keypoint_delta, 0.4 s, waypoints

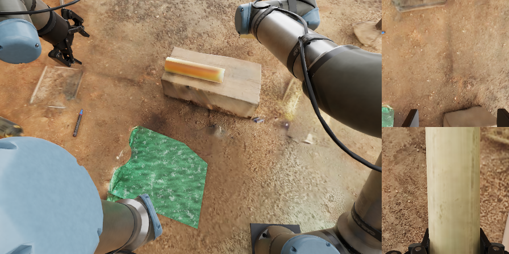R 315 605 700, 13 94 30, -11 32 -94, 52. L -356 487 502, 9 93 35, 25 -36 90, 87. Camera 834, -2 91 42, 100 2 0

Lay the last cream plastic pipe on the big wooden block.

R400520446501514458504488534 L500500500501499504499502496
